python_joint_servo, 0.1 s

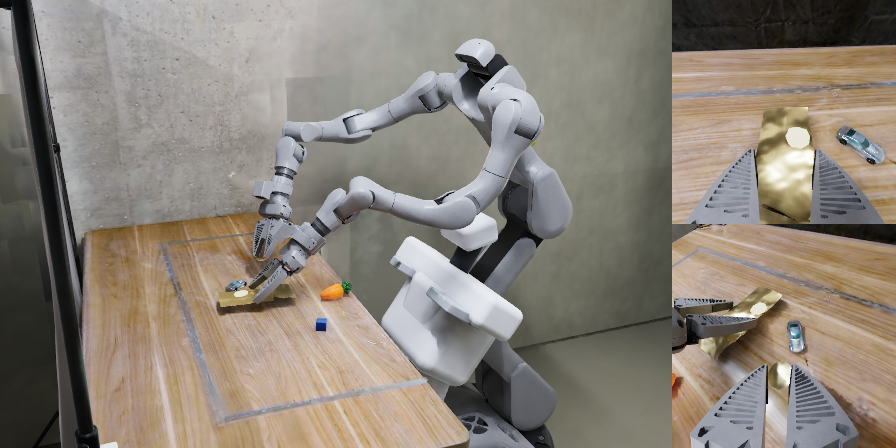R joints 0 -40 -49 -86 64 -63 4, 656 -84 84, 41 44 -80, 58 -80 -14, 30. L joints 29 -2 16 -88 -20 61 23, 716 83 42, 73 -6 -68, -8 -100 -1, 77. Camera 1065 1688 834, -32 -88 -34, -94 34 0
right.servo_j([-0.008, -0.699, -0.853, -1.507, 1.121, -1.096, 0.068])
right.gripper.move(0.030)
left.servo_j([0.500, -0.036, 0.272, -1.540, -0.350, 1.059, 0.398])
left.gripper.move(0.077)

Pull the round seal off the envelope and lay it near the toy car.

right.servo_j([-0.059, -0.717, -0.903, -1.514, 1.075, -1.010, 0.059])
right.gripper.move(0.027)
left.servo_j([0.514, -0.021, 0.288, -1.491, -0.346, 0.991, 0.373])
left.gripper.move(0.073)
